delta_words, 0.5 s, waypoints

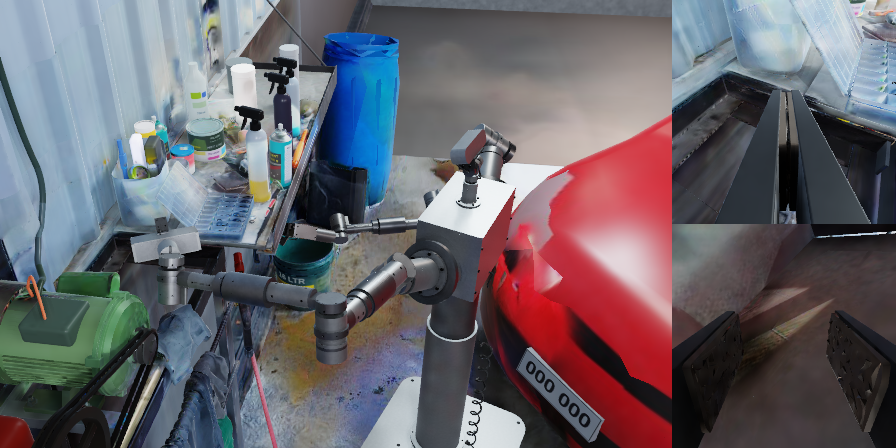R -237 1233 1794, -86 -40 -31, 49 -46 -74, 44. L -428 952 1346, -31 39 87, 94 0 33, 0. Base. Camera 1062, 0 56 83, 100 0 0

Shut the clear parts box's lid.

R right 0 open 1 L right 0 B521488472
